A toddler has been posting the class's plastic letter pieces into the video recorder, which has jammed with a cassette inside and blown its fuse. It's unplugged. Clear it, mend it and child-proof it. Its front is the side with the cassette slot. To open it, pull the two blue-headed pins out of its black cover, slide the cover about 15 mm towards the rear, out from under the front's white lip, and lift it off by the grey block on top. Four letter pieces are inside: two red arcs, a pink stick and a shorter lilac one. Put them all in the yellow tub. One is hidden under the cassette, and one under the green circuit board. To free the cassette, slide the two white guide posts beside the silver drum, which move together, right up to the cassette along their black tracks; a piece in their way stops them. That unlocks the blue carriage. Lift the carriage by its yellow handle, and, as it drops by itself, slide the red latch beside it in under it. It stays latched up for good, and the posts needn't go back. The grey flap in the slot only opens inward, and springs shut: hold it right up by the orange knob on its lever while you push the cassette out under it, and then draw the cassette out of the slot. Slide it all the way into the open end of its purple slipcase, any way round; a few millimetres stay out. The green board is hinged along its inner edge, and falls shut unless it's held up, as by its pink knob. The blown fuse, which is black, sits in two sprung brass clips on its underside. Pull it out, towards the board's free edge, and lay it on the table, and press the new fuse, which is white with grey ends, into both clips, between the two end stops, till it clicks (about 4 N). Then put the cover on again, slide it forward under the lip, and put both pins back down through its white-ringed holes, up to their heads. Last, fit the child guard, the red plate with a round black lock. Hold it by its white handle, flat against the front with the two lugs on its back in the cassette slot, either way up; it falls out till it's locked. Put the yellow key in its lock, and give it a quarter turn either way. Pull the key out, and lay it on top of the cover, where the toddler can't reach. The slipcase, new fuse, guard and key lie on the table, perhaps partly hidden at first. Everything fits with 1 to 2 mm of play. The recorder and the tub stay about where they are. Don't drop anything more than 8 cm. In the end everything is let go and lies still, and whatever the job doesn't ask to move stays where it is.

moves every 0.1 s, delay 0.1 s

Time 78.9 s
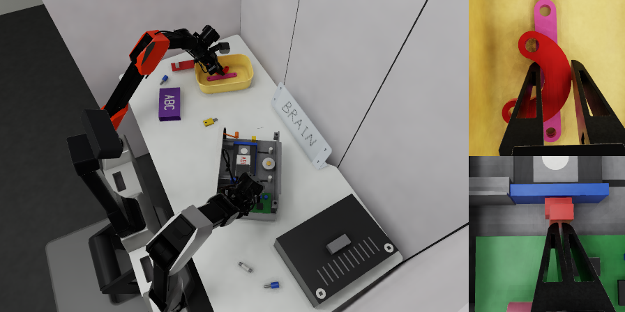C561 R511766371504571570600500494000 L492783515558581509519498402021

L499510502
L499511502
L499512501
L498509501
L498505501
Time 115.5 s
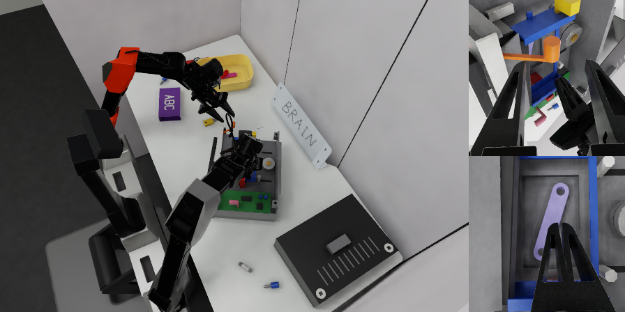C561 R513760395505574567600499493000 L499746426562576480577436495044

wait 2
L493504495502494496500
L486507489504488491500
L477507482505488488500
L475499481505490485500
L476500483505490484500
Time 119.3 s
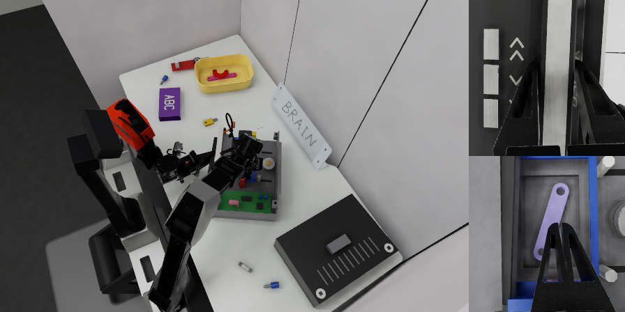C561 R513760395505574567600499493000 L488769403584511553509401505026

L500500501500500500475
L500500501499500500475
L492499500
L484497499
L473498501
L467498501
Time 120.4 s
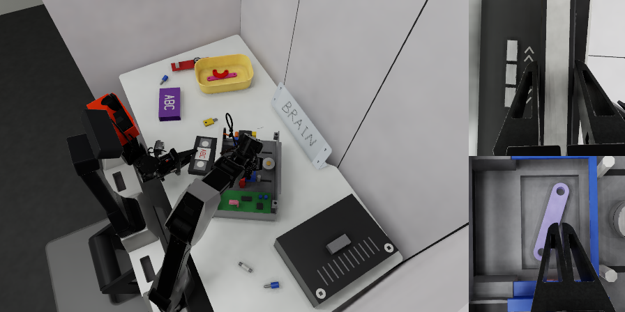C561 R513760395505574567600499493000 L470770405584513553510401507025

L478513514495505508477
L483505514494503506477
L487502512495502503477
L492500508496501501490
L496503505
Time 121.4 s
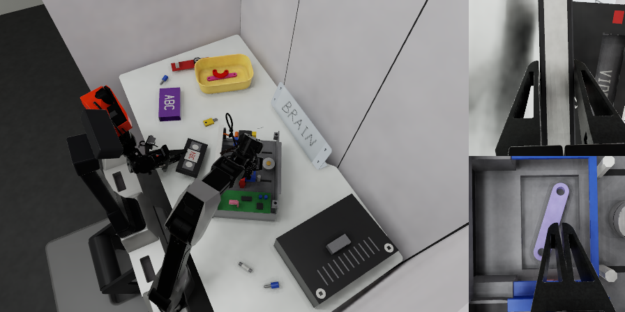C561 R513760395505574567600499493000 L459781411585529545526404512024

L500507502
L500504501
L499502501
hold
hold
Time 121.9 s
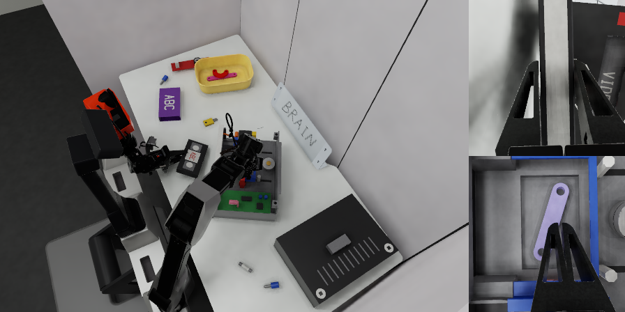C561 R513760395505574567600499493000 L459783411585529544525404514024

hold
R500507506495503502535 L499501501500500500540
R501514511490506503535 L499500500500500500540
R499518516489506503525 L500500500500500500533
R499522515488507504506 L500499499500500500512
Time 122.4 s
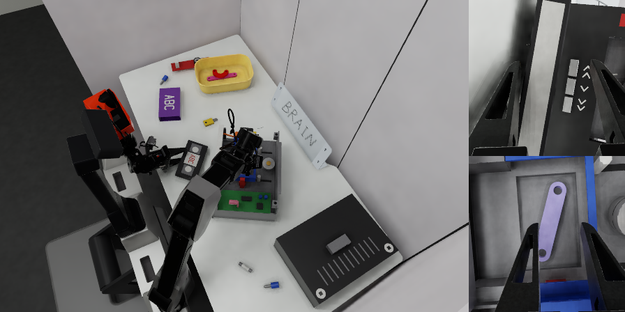C561 R514761397508579561599500487031 L459783412585529544526404513057

R499522513488508503500 L490499500
R501521513489508502500 L481499501
R500524511490507502500 L481495500
R501528509492507501500 L486491500
R500528505495504501500 L493485500
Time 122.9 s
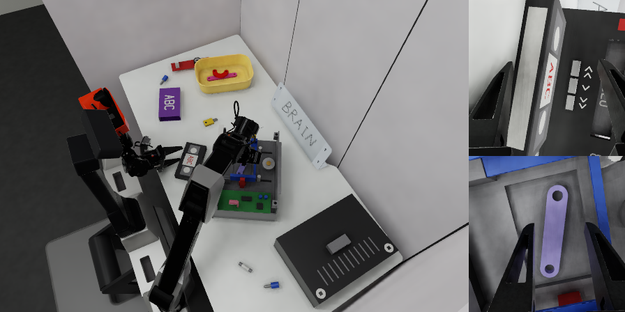C561 R514769402513588545596500472034 L453783413584529545526404513064

R499524501497500501500 L497482499
R500517499 L500481498
R500512499 L500484499
R500508500 L500487499
R500507499 L499489499
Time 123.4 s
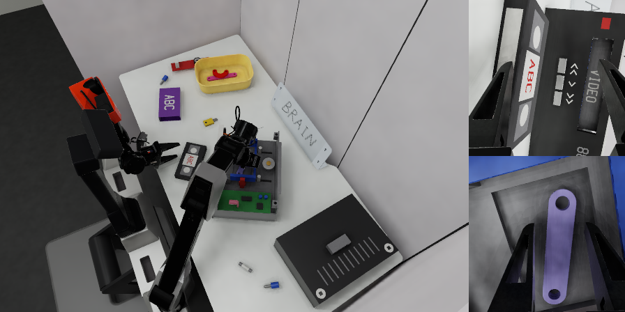C561 R514778403513590541595500470034 L452777413584529545527404513064

R500506499 L499489499
R500506499 L499489499
R500506500 L500490499
R501504500 L500493499
L500496500
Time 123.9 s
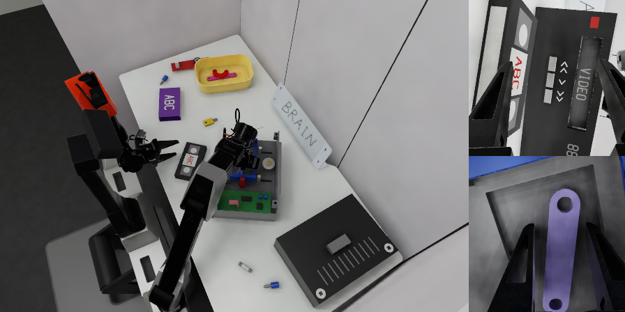C561 R514781403513590541595500470034 L452774413584529545526404513064

hold
hold
hold
hold
R500500500500500500466
R500500500500500500466
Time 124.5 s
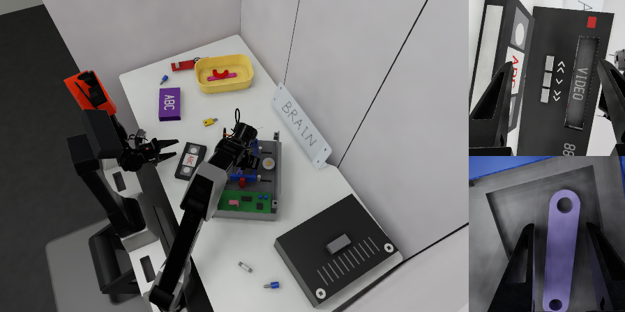C561 R514781403513590541595500470028 L452773413585529545526404514064

R500500500500500500479
R500500500500500500479
R500498500500500500479
R500495500
R500496499
R500497500
hold
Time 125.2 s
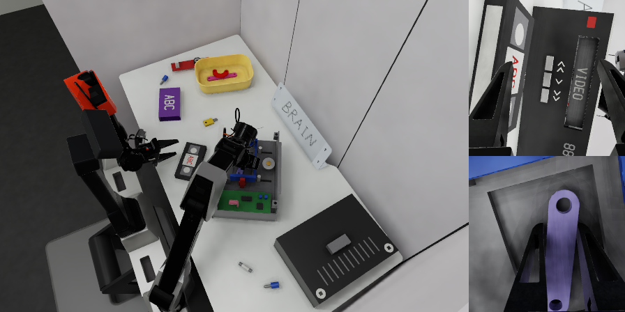C561 R514781403513590541595500470022 L452773413585529545526404514064

hold
L503501497504505505540
L506502495509509511540
L507501495509510512525
L508499495509510511506
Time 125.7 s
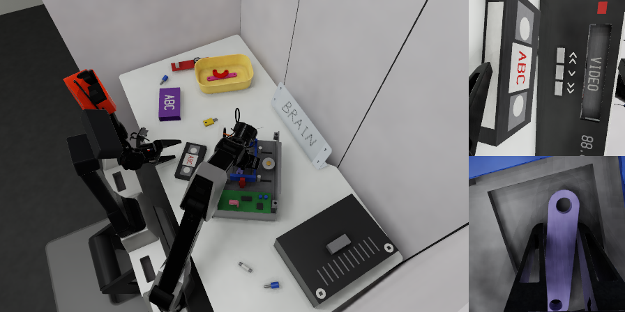C561 R514781403513590541595500470022 L453774411585534539537407501100

L507498495509511510500
L507498494508512510500
L507498495508512510500
L507497495509511510500
L506497495509512509500
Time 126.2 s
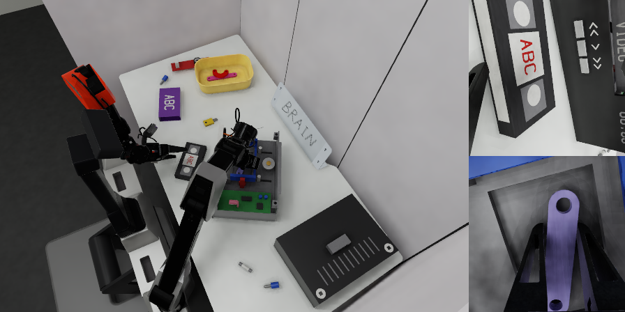C561 R514780403513590541595500470022 L456774407584546527553419474103

L506497494509513509500
L506498496510512509500
L507498496510512508500
L506499496509512508500
L505500496509513509500
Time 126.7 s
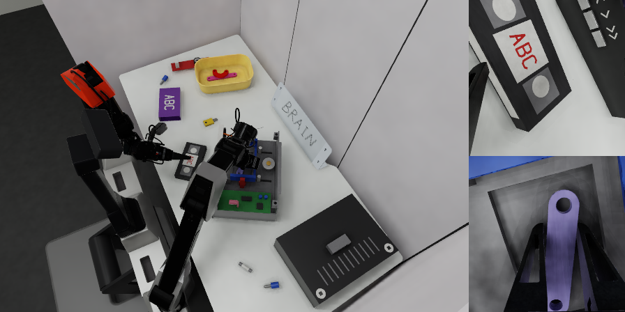C561 R514780403513590541595500470022 L458774404581555518556435449103

L505500496509513509500
L505499497510513508500
L505500497510513509500
L505501497509513509500
L505501498509513509500
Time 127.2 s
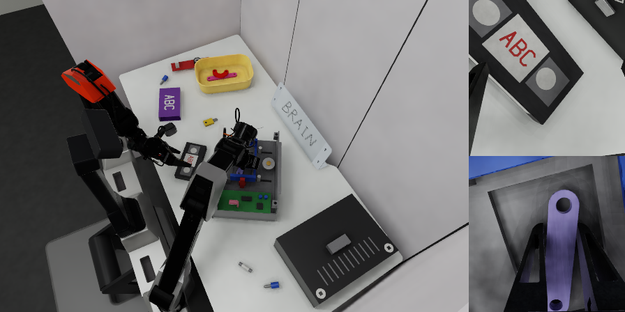C561 R514780403513590541595500470022 L459774402574567508547457423103

L504502498510513509500
L504502498510513509500
L503503498510514509500
L503503499510514509500
L503503499509514509500
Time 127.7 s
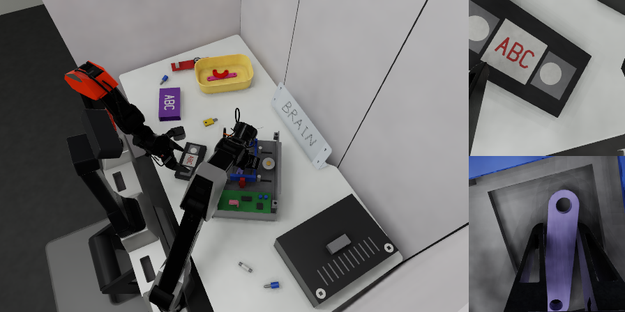C561 R514780403513590541595500470022 L460774400564576503528479406103

L503503499509513509500
L503503499509513509500
L503504499509514509500
L503504500509515509500
L502504500505508506500
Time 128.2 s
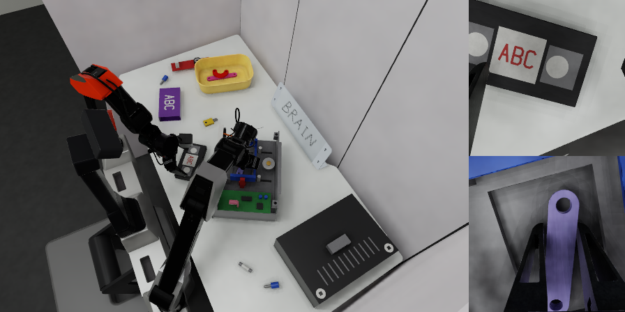C561 R514780403513590541595500470022 L461774400552585500503499400103

L502503500
L501503500
L501502501
L501501501
hold
hold
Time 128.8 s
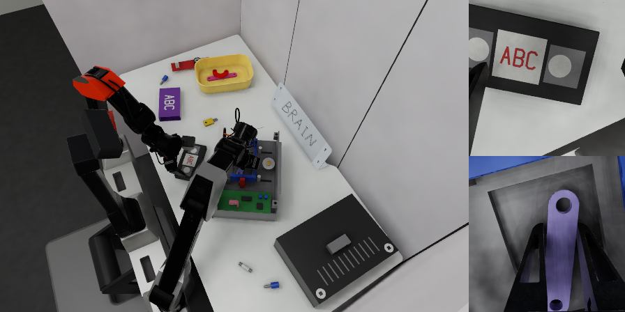C561 R514780403513590541595500470022 L461775400550587501499502400103

L500501500504507504500
L500501499508513507500
L501501499509515508500
L501503499508516509500
L501503499508516509500
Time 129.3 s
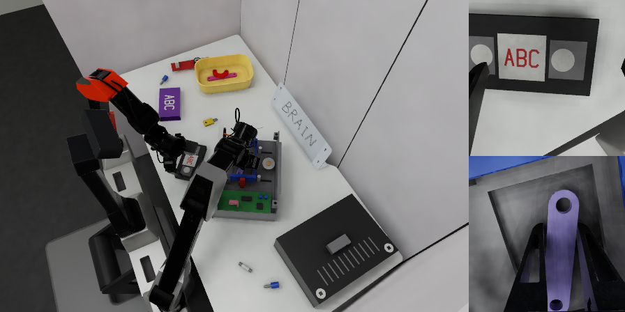C561 R514780403513590541595500470022 L461775399541591501479511403103

L501503500508515508500
L501503499508516508500
L501503499508516508500
L501503499508516508500
L501503499508516508500
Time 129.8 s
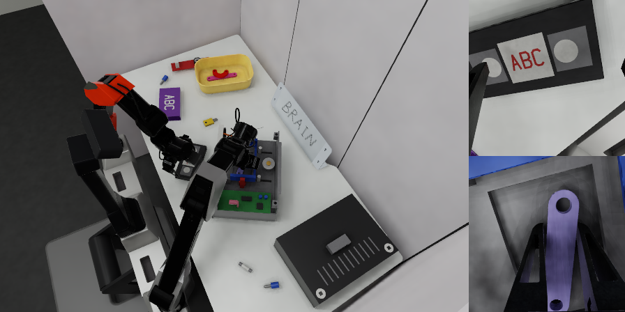C561 R514780403513590541595500470021 L461775399529596504450519416103

L501503499508517508500
L501503498508517508500
L500504497508517508500
L501504497507517508500
L501504497508518508500
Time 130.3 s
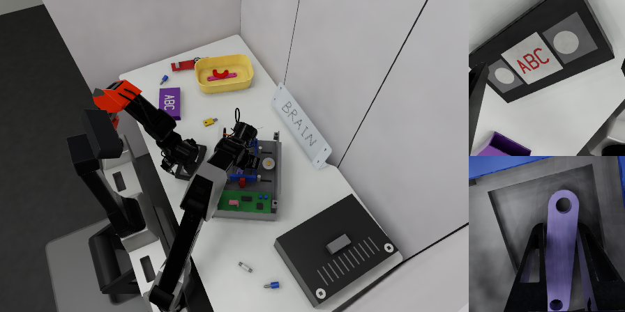C561 R514780403513590541595500470021 L461775399518598510424520438103

L501504497508518507500
L501505497507518507500
L501505497507517507500
L501504497508517507500
L501505497508518507500
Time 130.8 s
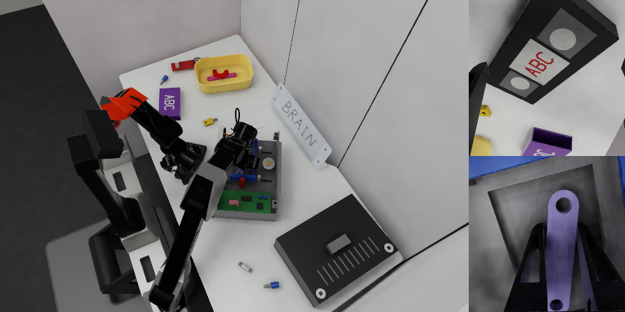C561 R514780403513590541595500470021 L461776399510598518407515468103

L502506496507518507500
L502505496507518507500
L502506496508518506500
L502506495508518506500
L501509496505513505500
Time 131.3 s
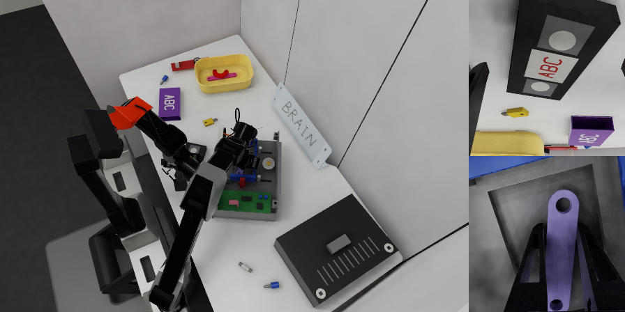C561 R514780403513590541595500470021 L462778398506596528400506501103

L501510497503507502500
L501509499503504501500
L500508498502504501500
L500509498502505502500
L500508499502505502500
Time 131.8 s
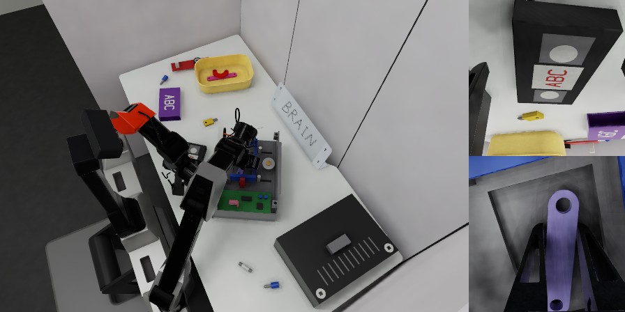C561 R514780403513590541595500470021 L463781397505595531401501512103

L500505499502503501500
L500502499
hold
hold
hold
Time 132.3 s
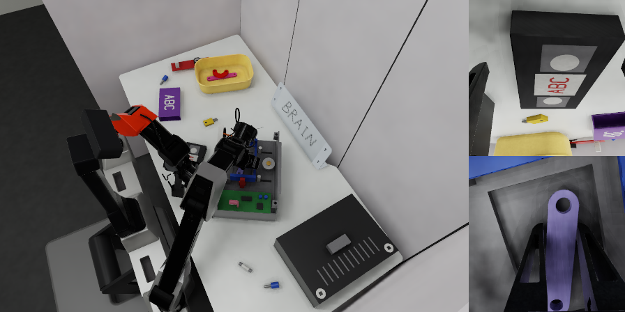C561 R514780403513590541595500470021 L463783396504594533401499515103

hold
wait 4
L496505499500505500500
L493509498499509500500
L492510500500506500500
L496507501
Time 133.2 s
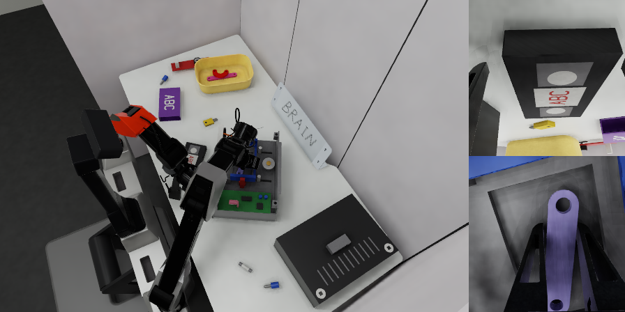C561 R514780403513590541595500470021 L461787396506594533403498523103

L499505500
L499506500
L499507500
L499508501
L499507501
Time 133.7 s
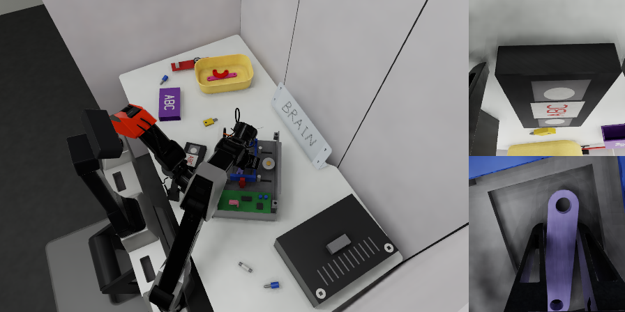C561 R514780403513590541595500470021 L461790396507594533403499524103

L499504501
hold
hold
hold
L500500501500501500460
